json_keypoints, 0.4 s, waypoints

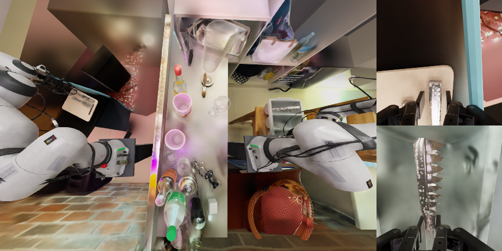R 66 -821 42, 0 10 -100, -100 0 0, 21. L 487 969 30, -10 -19 -98, 89 -46 0, 35. Camera 58 22 905, 13 -3 -99, -2 -100 3
{"right": {"points": [65.9, -832.5, 161.9, 85.9, -820.8, 42.4, 45.2, -820.7, 42.5]}, "left": {"points": [498.4, 991.2, 147.5, 511.1, 956.3, 30.1, 462.1, 981.5, 30.2]}}

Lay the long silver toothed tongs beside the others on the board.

{"right": {"points": [66.3, -832.9, 257.7, 75.6, -821.2, 138.2, 55.5, -821.2, 138.3]}, "left": {"points": [474.9, 944.9, 305.0, 488.0, 910.1, 187.5, 438.6, 935.5, 187.7]}}
